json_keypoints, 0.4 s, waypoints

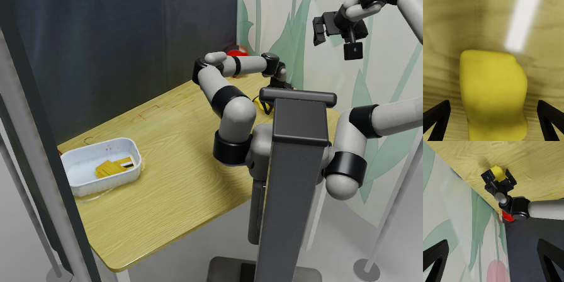R 309 -92 440, 47 17 -87, -34 94 1, 89. L 541 32 19, 0 1 -100, -83 56 0, 87. Base. Camera -797 81 1031, 73 11 -67, 15 -99 0
{"right": {"points": [253.2, -113.0, 543.9, 327.5, -143.3, 439.3, 290.6, -40.7, 440.3]}, "left": {"points": [540.3, 31.5, 138.8, 496.2, 62.2, 18.9, 585.2, 2.7, 18.7]}, "base": [0.0, 0.0, 0.000]}

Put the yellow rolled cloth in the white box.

{"right": {"points": [253.4, -113.2, 544.0, 327.5, -143.3, 439.2, 290.6, -40.8, 440.4]}, "left": {"points": [540.5, 31.0, 132.6, 496.4, 61.8, 12.6, 585.8, 1.9, 12.7]}}
